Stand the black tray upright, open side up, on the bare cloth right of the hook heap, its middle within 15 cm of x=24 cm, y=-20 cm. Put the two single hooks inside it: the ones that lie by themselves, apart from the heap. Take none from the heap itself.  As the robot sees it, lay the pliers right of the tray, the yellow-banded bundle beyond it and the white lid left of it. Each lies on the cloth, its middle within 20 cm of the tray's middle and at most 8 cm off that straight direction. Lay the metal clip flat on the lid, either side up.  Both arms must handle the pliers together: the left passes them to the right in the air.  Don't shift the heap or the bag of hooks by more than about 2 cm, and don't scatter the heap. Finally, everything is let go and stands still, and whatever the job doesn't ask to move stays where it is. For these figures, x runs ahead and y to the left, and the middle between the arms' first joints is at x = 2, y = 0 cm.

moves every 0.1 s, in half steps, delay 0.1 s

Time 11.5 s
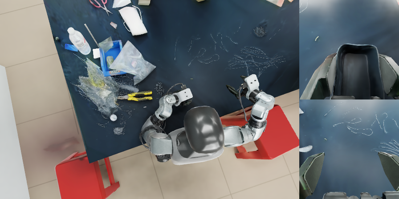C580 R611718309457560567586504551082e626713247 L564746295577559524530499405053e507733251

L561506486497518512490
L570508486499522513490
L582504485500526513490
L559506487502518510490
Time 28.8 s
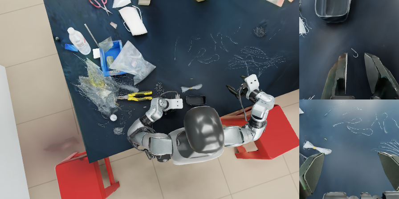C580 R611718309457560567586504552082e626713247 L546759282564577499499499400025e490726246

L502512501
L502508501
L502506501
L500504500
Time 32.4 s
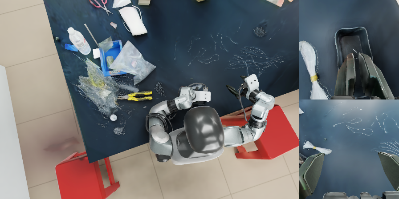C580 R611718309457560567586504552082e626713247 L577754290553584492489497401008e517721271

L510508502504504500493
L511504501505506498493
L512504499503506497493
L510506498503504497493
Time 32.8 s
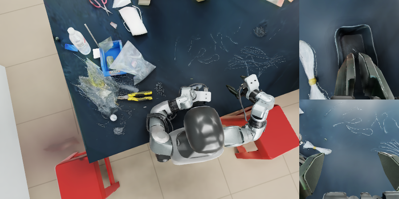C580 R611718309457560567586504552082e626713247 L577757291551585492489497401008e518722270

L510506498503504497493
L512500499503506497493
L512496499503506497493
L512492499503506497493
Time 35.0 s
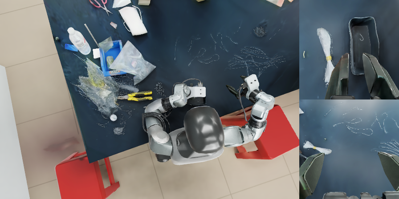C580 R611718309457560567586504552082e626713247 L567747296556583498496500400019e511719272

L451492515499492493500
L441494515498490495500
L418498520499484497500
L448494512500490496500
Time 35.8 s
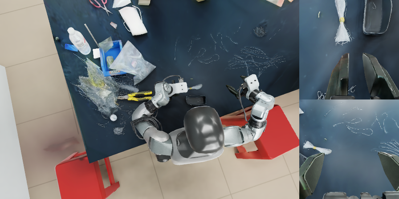C580 R611718309457560567586504552082e626713247 L546747300557582505510499401019e495719265

L445494495499488506500
L436496486498486510500e456476476
L413500482495482515500e445468466
L443500485496488509500
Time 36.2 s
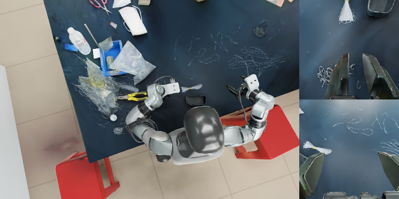C580 R611718309457560567586504552082e626713247 L534746299551585509517500402019e488717261

L453506483496488509500
L450512479494488513500
L442516478495484515500
L451512482496488514500
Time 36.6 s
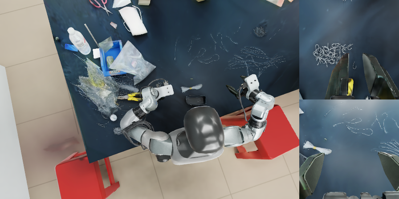C580 R611718309457560567586504552082e626713247 L526748296545589509523499403019e483714256

L467508490498490508500
L476512495498492508500
L484520497498492508500
L483524499498492510500
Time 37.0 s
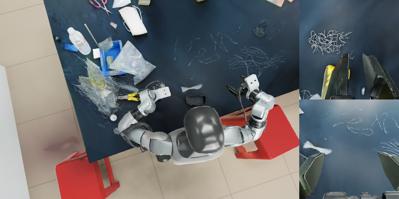C580 R611718309457560567586504552082e626713247 L521750294540591510527499404019e481713254

L486524496496492509500
L486520496497492507500
L488518497497492507500
L488518497497494507500
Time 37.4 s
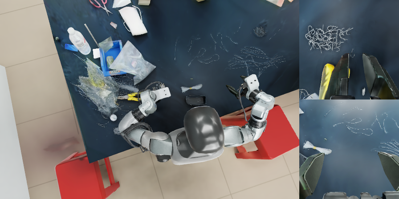C580 R611718309457560567586504552082e626713247 L521753293536593511529500404019e482714254

L488518497495494506500
L487514499498494505500
L489510499498494504500
L491506500
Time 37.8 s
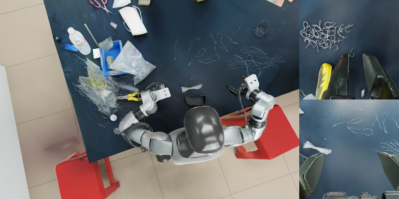C580 R611718309457560567586504552082e626713247 L520755293534594510531499405019e482714254

L492504498
L490504498
L490504498
L490504498
L491502500
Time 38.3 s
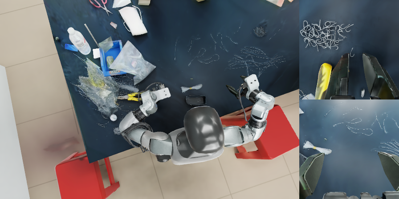C580 R611718309457560567586504552082e626713247 L520755293533594510531499405019e482715254

L493500501
L496500500
hold
hold
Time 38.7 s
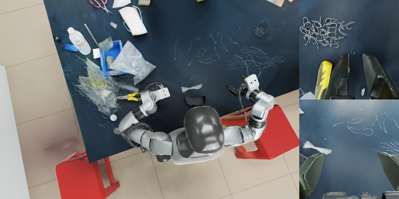C580 R611718309457560567586504552082e626713247 L519756293533594510532499405019e482714253

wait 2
L501508503500502500505
L501516503500502500505
L500520504
L502520501
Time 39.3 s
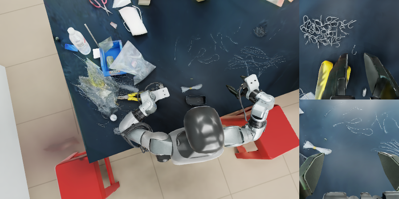C580 R611718309457560567586504552082e626713247 L519757293532594510533499405024e482715253

L502512501
L503512499
L504514500
L504516500
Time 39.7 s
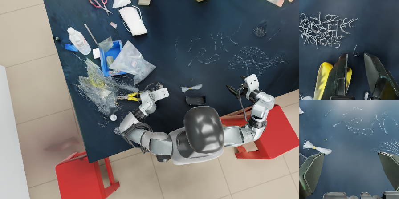C580 R611718309457560567586504552082e626713247 L518759294532594510533499405024e482716252

L504516500
L503510497
L503506497
L503506497
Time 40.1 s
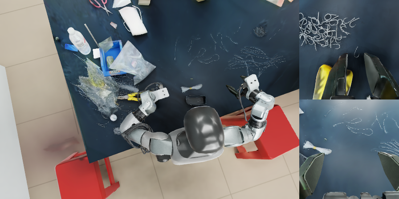C580 R611718309457560567586504552082e626713247 L518760294532594511532500405024e483716252

L503506497
L503506497
L503506497
L502506496
L502506495
L504504495498500499476
L502500496498500499476
L502500496498498499488
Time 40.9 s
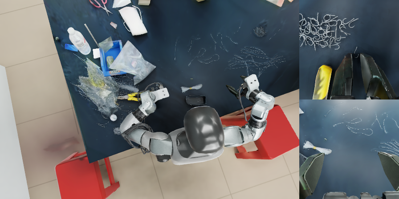C580 R611718309457560567586504552082e626713247 L519760294533594510532499405009e483716252

L502502496498500499495
L502502496498500499495
L503502497498500499495
hold
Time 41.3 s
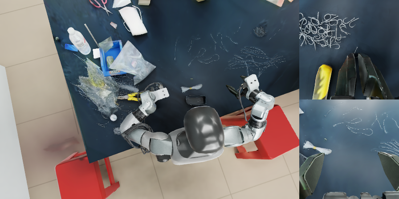C580 R611718309457560567586504552082e626713247 L518760294532594511532499405006e483716252

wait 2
L503468499500502496495
L504436500502506492495
L534414518506514481495
L562416533511520472495
L582448533508522468495
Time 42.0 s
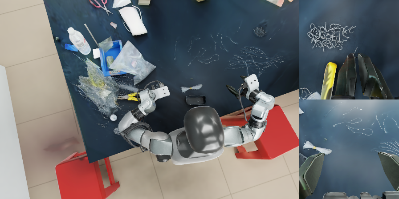C580 R611718309457560567586504552082e626713247 L521751295539592510528499404006e482714255

L580476528505522474495
L581492524504520477495
L552496515503514488495
L554498507502514492495
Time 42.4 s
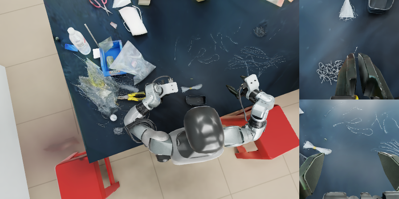C580 R611718309457560567586504552082e626713247 L536746300554584507516498401006e488716261

L564496505503516493495
L582496502502520490495
L555498501502512495495
L553498495503512499495
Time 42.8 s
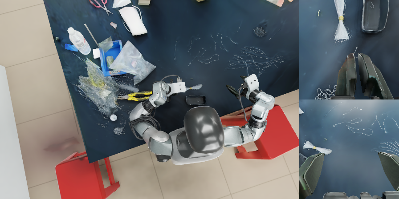C580 R611718309457560567586504552082e626713247 L547746300560580502507497400006e494718266

L562498489504514502495
L580496484504518502495
L552500488503512503495
L550504483502510505495
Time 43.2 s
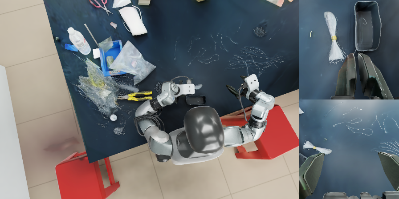C580 R611718309457560567586504552082e626713247 L558746297560580498498498400006e501718269

L556508477503512508495
L571506471503516508495
L544508481503510508495
L527520488503508508495
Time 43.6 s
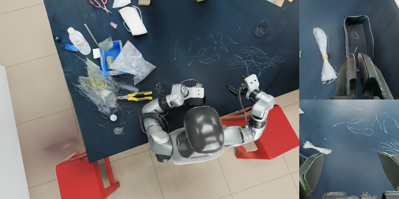C580 R611718309457560567586504552082e626713247 L568747293557582493491498400006e509718272

L519528493503508508495
L521530492504510506495
L519526493505510504495
L514518493503508503495
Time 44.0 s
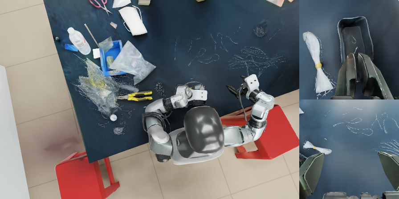C580 R611718309457560567586504552082e626713247 L571752291553584491488498401006e512719272

L511514496504506502495
L507512499
L506512501
L506510501
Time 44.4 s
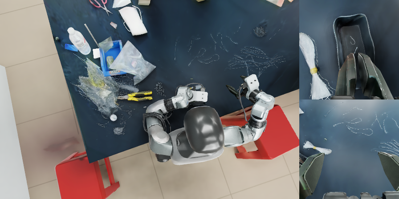C580 R611718309457560567586504552082e626713247 L572756291552585491486498401006e513720272

L506510501
L506510501
L507504499
L507500499
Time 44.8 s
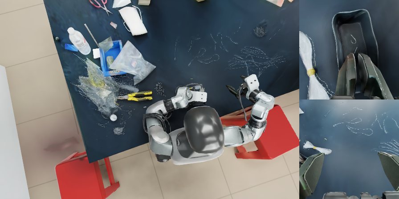C580 R611718309457560567586504552082e626713247 L572758291552585491486498401006e513721271

L507496499
L507496499
L506496501
L504496500
L504496500
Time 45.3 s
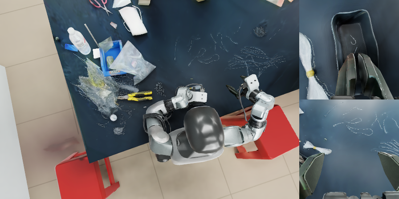C580 R611718309457560567586504552082e626713247 L573758291552585491485498401006e513721271

L503496499
L502496501
hold
hold
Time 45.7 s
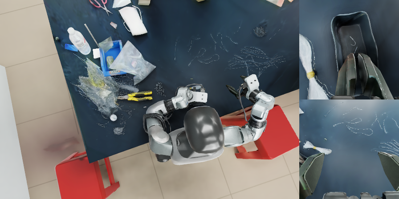C580 R611718309457560567586504552082e626713247 L573758290552585491485499401006e513721271

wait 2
L500484500500500500515
L500466500500500500515
L485444504497490492511
L470432508496478485500
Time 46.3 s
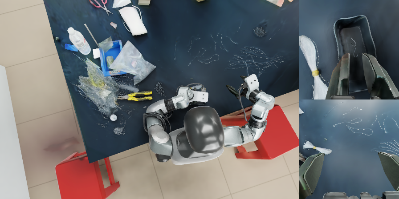C580 R611718309457560567586504552082e626713247 L573754291552585492485500401019e513720271

L447448515497470479500
L433468518497468477500
L442482515498476479500
L442484517502476481500
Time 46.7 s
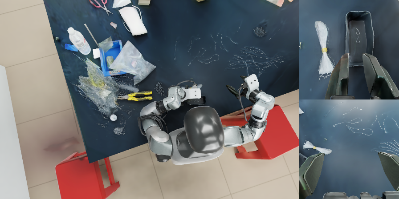C580 R611718309457560567586504552082e626713247 L563747294561579500502499400019e505721268

L437488517503476479500
L439494514501476483500
L439490514504476482500
L432490513506474481500
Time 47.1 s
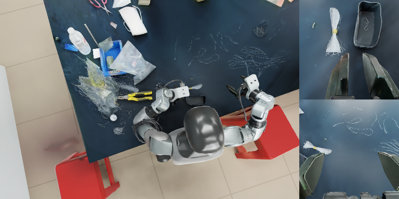C580 R611718309457560567586504552082e626713247 L553747296568573510516498401019e496724259

L435494512505476485500
L435490512507474485500
L428492509507472485500
L433496502506474487500
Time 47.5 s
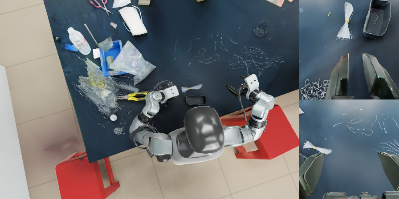C580 R611718309457560567586504552082e626713247 L541746297572566522531498405019e492726248

L430490503509474489500
L425492501509472489500
L426494499506474492500
L425494496506472492500
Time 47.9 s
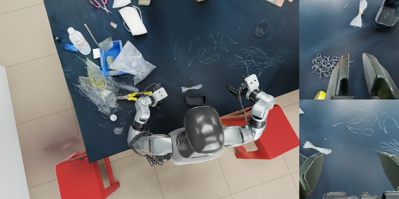C580 R611718309457560567586504552082e626713247 L529746297571560537547499412019e490727237

L421496490505470494500
L424498487502470495500
L425496486504472495500
L421498481502470496500
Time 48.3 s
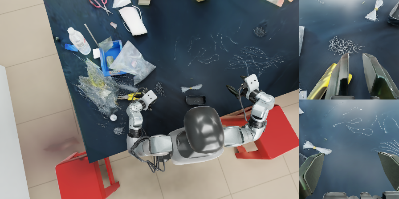C580 R611718309457560567586504552082e626713247 L516745296565556551562500421019e490727228

L424500478502470496500
L423498476501470498500
L421500471498470499500
L424500470497472501500
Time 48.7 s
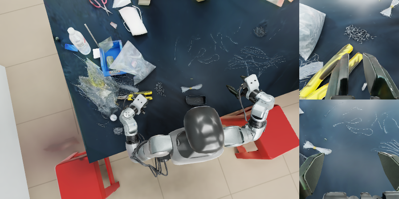C580 R611718309457560567586504552082e626713247 L503745293556554563575500434019e491726221

L424500465497470501500
L423502461495470502500
L426502460495470502500
L425502457492470503500
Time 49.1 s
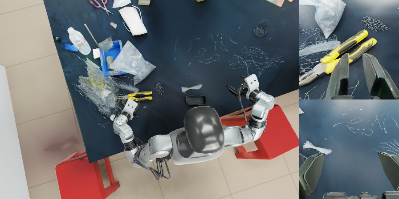C580 R611718309457560567586504552082e626713247 L490745288543555571585500448019e493725215

L426502451490470502500
L428502450490470502500
L427502447488470501500
L426502444488470503500
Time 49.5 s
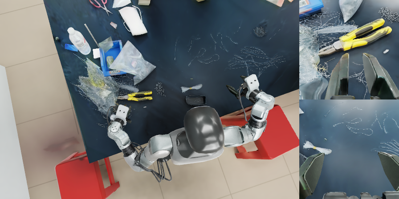C580 R611718309457560567586504552082e626713247 L478745281529559575593500464019e494723211

L429504443486472502500
L434506443488472503500
L441510447488476501500
L448512450488478501500
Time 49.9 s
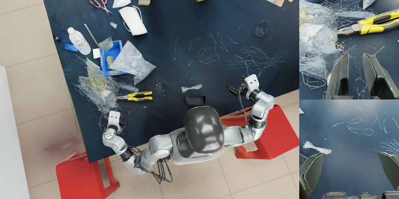C580 R611718309457560567586504552082e626713247 L467745274516563576598500479019e494721209

L456512456488482501500
L469508466490488502500
L477514474490488502500
L483520479490490502500
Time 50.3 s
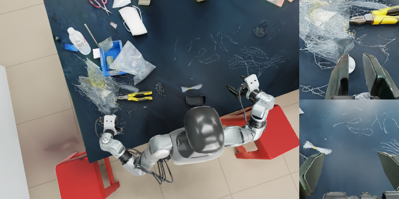C580 R611718309457560567586504552082e626713247 L461747269510566575599499489019e494720207

L485522480490490502500
L491522481491492500500
L492520483493492501500
L493518486494492499500
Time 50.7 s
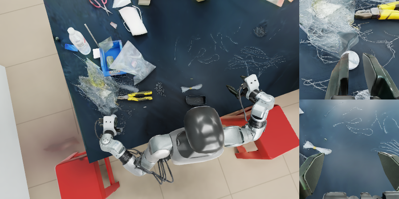C580 R611718309457560567586504552082e626713247 L459750267505568573600499494019e495721207

L493518486494494499500
L491518485493494501500
L494514484493494501500
L495508487495496502500
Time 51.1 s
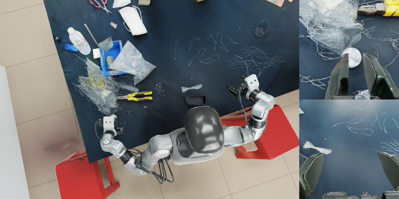C580 R611718309457560567586504552082e626713247 L459752267503569573600499497019e496721207

L497504488
L498504490
L498502490
L498502490
L498502490
